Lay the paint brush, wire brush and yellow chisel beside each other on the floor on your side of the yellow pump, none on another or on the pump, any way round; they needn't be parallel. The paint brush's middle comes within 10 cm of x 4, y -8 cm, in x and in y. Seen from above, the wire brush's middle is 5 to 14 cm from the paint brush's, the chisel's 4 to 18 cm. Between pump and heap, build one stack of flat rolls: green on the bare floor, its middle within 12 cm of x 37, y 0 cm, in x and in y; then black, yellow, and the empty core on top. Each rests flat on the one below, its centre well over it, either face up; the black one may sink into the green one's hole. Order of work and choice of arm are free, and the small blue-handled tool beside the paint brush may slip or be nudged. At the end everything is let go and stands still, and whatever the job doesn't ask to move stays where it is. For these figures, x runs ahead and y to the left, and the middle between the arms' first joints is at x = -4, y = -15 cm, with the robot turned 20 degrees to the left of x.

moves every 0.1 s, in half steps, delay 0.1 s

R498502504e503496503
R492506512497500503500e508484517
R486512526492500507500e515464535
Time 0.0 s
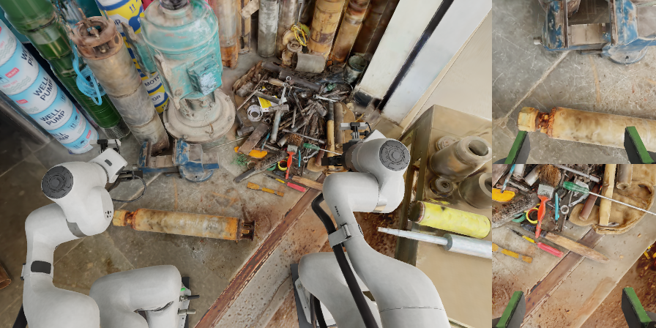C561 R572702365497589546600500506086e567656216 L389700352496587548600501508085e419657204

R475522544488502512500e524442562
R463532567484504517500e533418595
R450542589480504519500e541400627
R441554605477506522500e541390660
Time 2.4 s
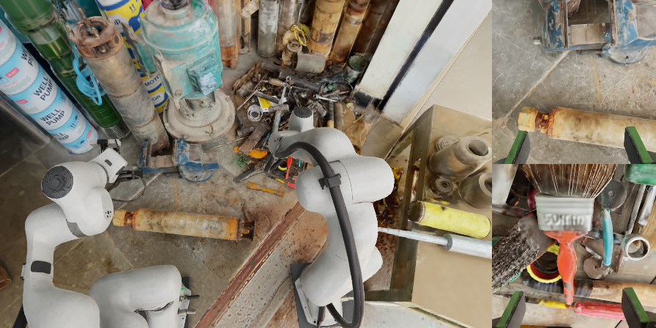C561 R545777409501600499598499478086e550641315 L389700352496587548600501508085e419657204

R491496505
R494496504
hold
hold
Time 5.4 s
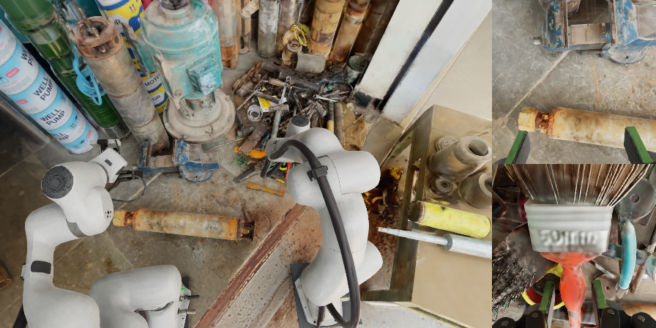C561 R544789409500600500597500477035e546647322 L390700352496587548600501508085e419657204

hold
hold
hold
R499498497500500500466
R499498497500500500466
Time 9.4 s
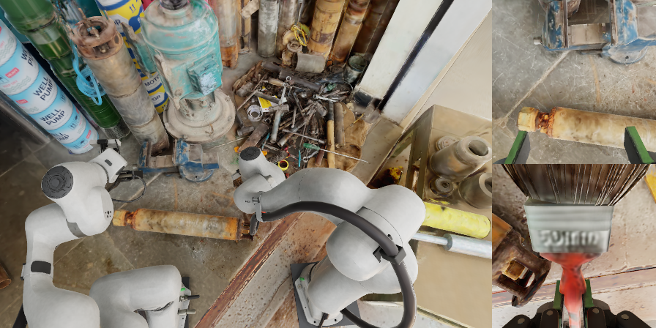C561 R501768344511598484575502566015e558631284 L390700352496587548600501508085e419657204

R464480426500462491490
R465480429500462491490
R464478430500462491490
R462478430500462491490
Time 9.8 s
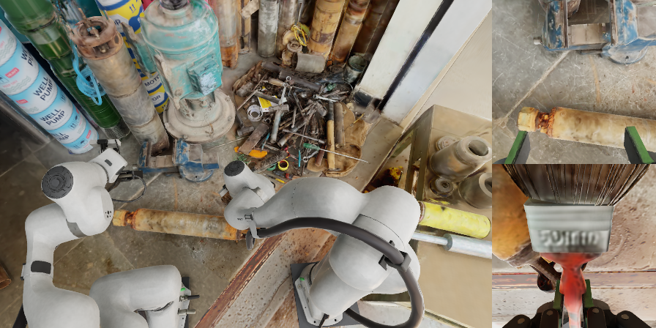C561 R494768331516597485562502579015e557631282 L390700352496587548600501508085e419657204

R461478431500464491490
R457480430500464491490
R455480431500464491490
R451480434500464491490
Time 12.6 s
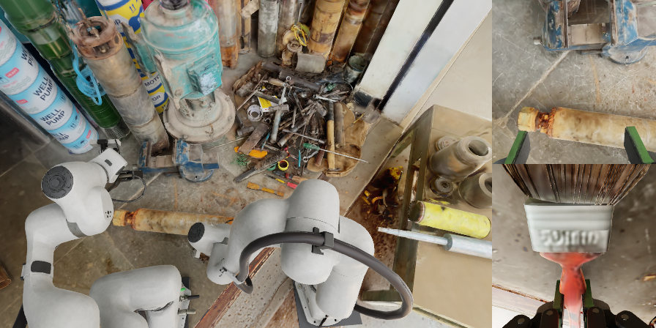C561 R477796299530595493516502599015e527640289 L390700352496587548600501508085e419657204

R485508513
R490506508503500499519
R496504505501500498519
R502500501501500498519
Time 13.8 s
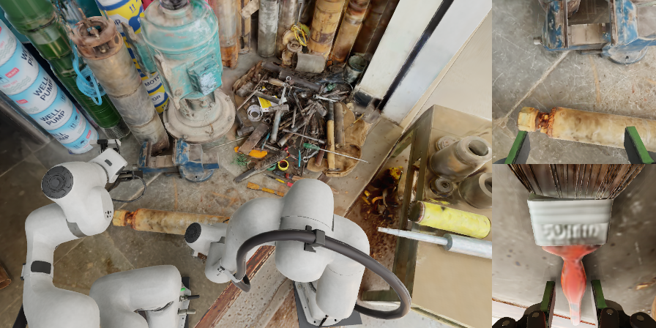C561 R475797301531595495517500599034e525641289 L390700352496587548600501508085e419657204

R500496500
R500496500
R500496500
R500496500
R500496500
R500496500
R502496501
R502496501
R502496501
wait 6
R503468499
R503436499
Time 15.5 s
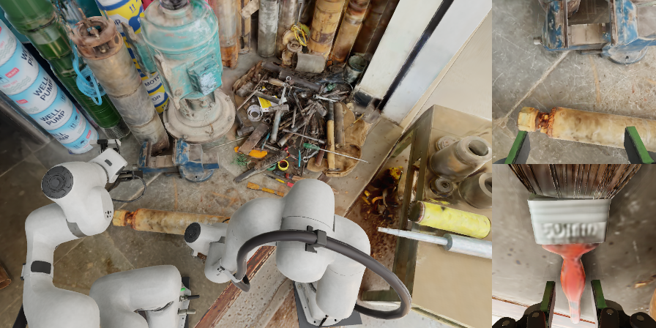C561 R476796301532595495517500599034e527640288 L390700352496587548600501508085e419657204

R504396506499498502500
R503366512
R512364536497490505530
R521372560497486507530
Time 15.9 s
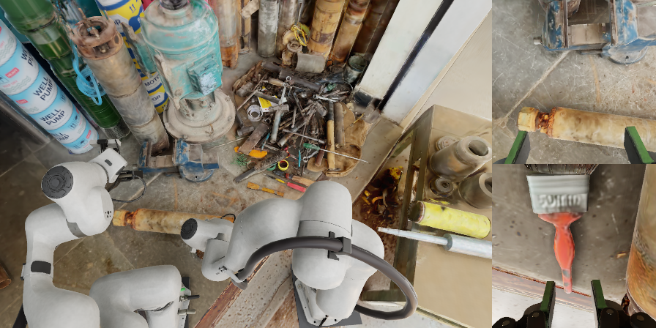C561 R476780304533594498515497599034e537635285 L390700352496587548600501508085e419657204

R530414578494484508529
R537452587494484508517
R538480590495484506506
R535498591496482505500
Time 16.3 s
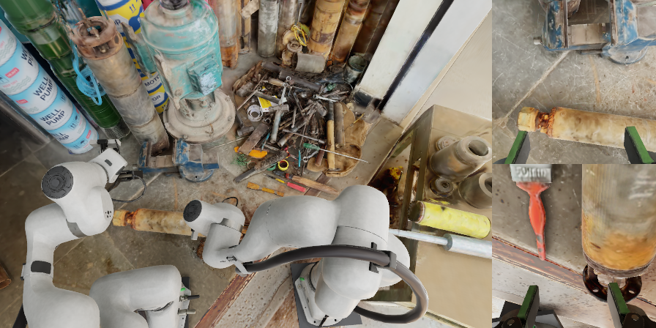C561 R481767316529596499509499600063e549632282 L390700352496587548600501508085e419657204

R531504591497480505500
R526506591499480506500
R525508595498480508500
R525508595498478508500
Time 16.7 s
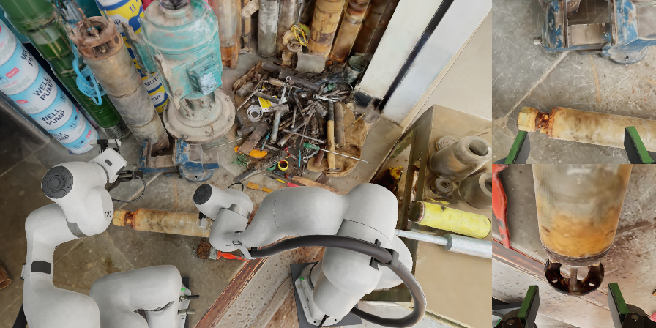C561 R486767330529596500501500600064e551631283 L390700352496587548600501508085e419657204

R524508597498478508500
R524510597498478508500
R523512599498480508500
R520512600499480506500
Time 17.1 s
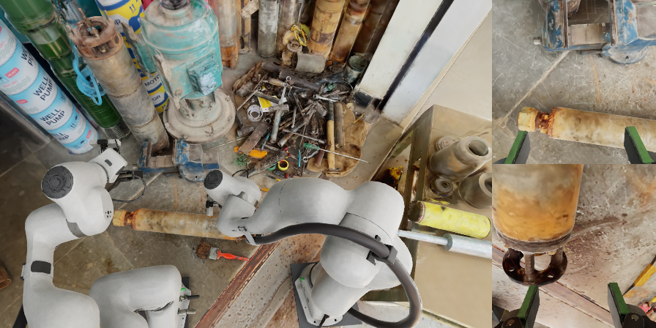C561 R491766343526597502491500600064e552631285 L390700352496587548600501508085e419657204

R519516603499480506500
R517520607499478506500
R514524608500478504500
R514532612498478504500
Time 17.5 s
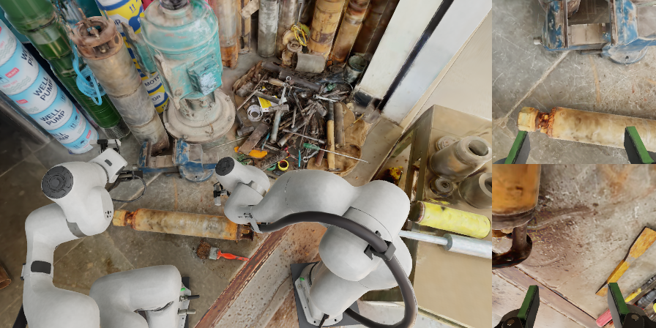C561 R496766356522597504483499598064e553632288 L390700352496587548600501508085e419657204

R514538614498480504500
R514542614498480504500
R515548615499480502500
R515550615497480501500
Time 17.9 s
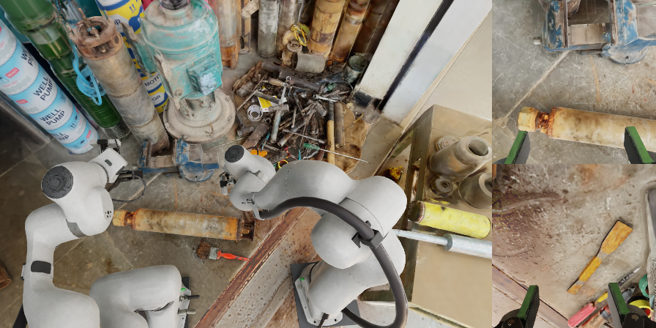C561 R501768369519598506474499597064e550633293 L390700352496587548600501508085e419657204

R515552615497480501500
R515554615498480504500
R515556615498480504500
R515558610496480505500
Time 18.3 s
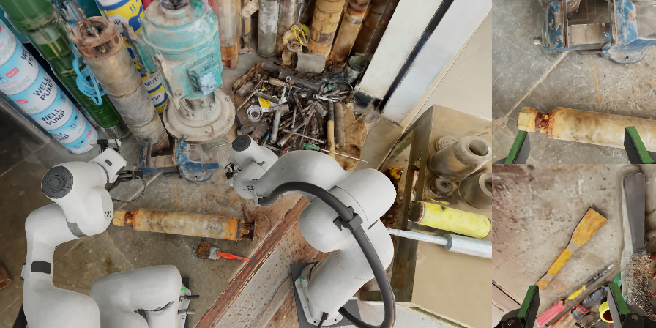C561 R505771381518598507466499594064e547635299 L390700352496587548600501508085e419657204

R511556604496482505500
R507554594496486505500
R504550583496488505500
R500548571496490505500
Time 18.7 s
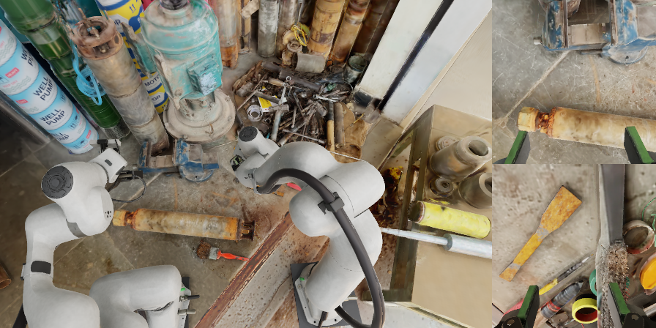C561 R509775395517598508458500591064e543639306 L390700352496587548600501508085e419657204

R498544561497490505500
R495540553497492505500
R494538541497494505500
R494536537497494505500
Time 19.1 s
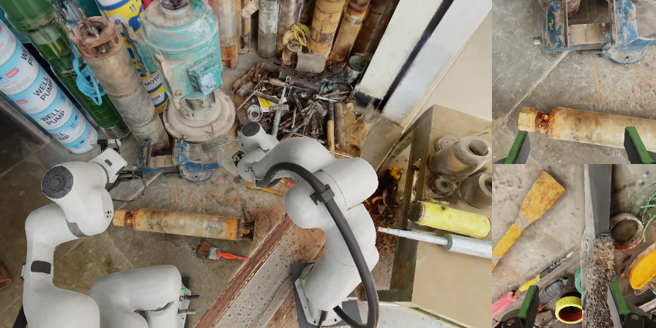C561 R510777400516598508455500589064e541641310 L390700352496587548600501508085e419657204

R492536536497496505500
R494536537497496505500
R493536539497494505500
R494538537497494505500
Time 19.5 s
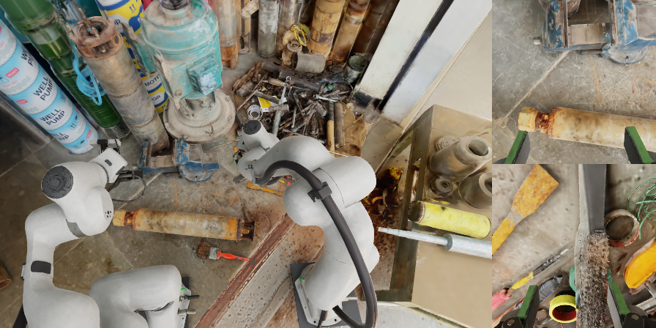C561 R511777403516598508454500589064e541642312 L390700352496587548600501508085e419657204

R492536532497496505500
R490536526497498505500
R488534521497498505500
R487532518497498505500
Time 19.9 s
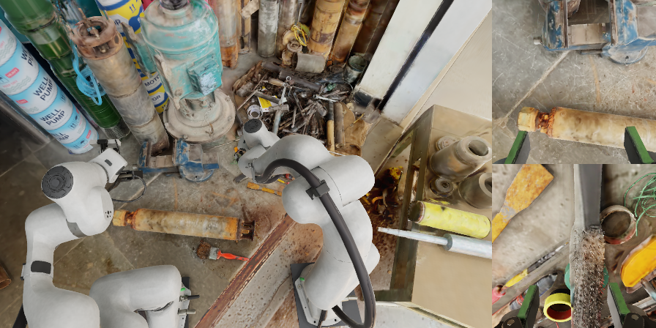C561 R512778404516598508453500588064e541643313 L390700352496587548600501508085e419657204

R487532518497498505500
R487532518497498505500
R492530518
R496524514
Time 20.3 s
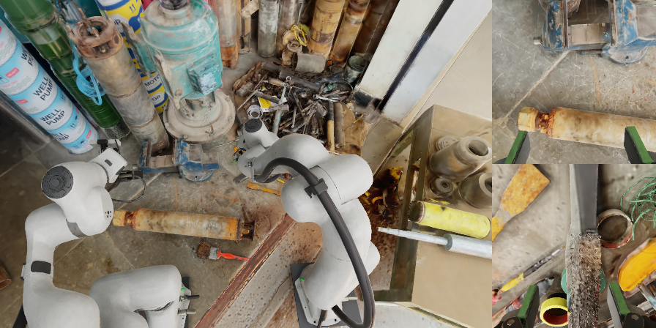C561 R510780405514599508453500588064e540644315 L390700352496587548600501508085e419657204

R498514508
hold
R499494497
R498490495
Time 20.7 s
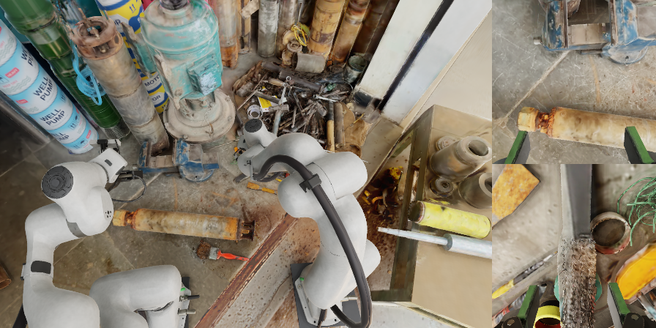C561 R510783407514599507453500588064e539646317 L390700352496587548600501508085e419657204

R501492494
R501492494
R503492493
R503492493
R503492493
R503492493
R503494493
R504496491
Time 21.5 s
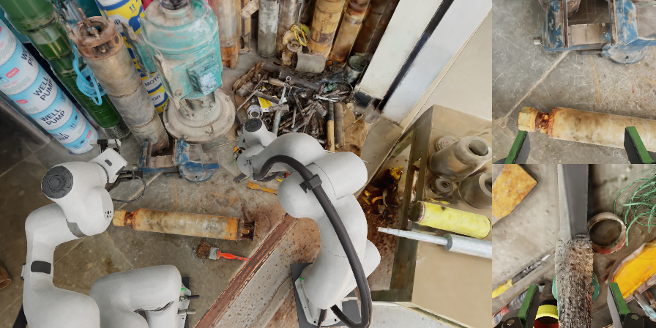C561 R510782408513599508452499588064e539646317 L390700352496587548600501508085e419657204

R504498491
R503500493
R503500495
hold
